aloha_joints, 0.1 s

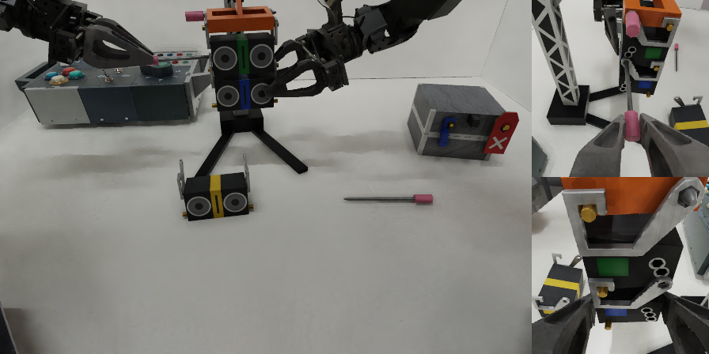R joints 13 35 15 -102 -71 41, 364 3 133, -18 92 -36, 98 20 1, 54. L joints 13 16 36 107 -73 -40, 353 179 177, 17 -90 -40, -98 -17 -2, 11. Camera -108 0 315, 79 2 -61, 1 -100 -2
[0.220, 0.272, 0.621, 1.873, -1.281, -0.703, 0.17, 0.233, 0.617, 0.260, -1.779, -1.236, 0.724, 0.80]

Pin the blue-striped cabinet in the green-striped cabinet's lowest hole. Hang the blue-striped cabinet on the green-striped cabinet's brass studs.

[0.187, 0.262, 0.621, 1.860, -1.262, -0.710, 0.00, 0.233, 0.617, 0.260, -1.778, -1.235, 0.724, 0.19]
